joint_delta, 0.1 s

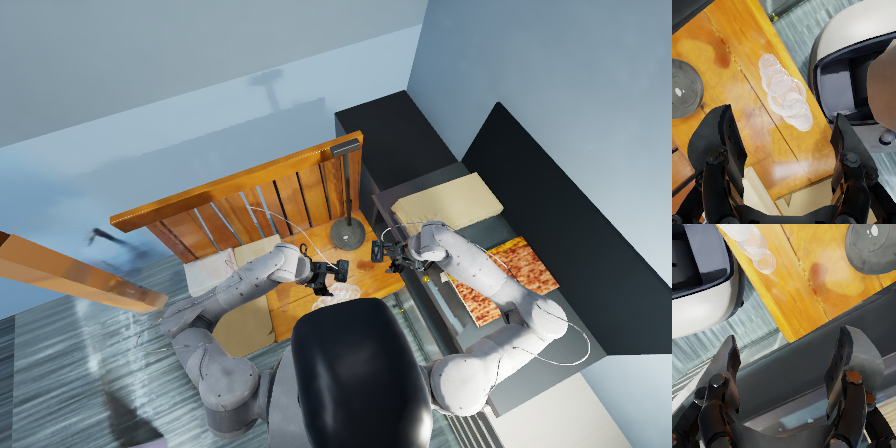R joints -6 -24 2 -112 -4 -34 68, 377 -178 343, 6 42 -91, 99 -15 0, 75. L joints 44 -50 -32 -117 20 -36 -69, 304 21 341, -8 -56 -82, -99 15 0, 74. Camera 57 11 1359, 42 -1 -91, -4 -100 -1

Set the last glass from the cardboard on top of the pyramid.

done
